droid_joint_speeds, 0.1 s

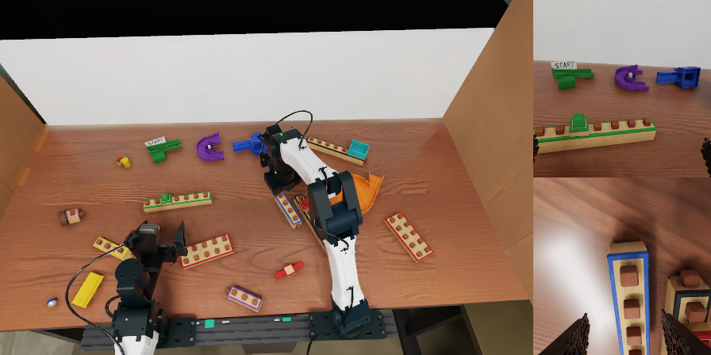R joints 22 123 104 -70 -1 -3, 393 -102 86, 1 0 -100, 44 -90 0, 47. L joints 0 0 1 -6 8 -5, 240 231 171, 99 -13 -9, -12 -99 8, 103. Camera -150 -30 964, 56 -2 -83, -4 -100 0

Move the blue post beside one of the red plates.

[0.00, 0.00, -0.06, 0.06, 0.00, 0.00, 0.55, 0.00, 0.00, 0.00, 0.00, 0.00, 0.00, 0.00]
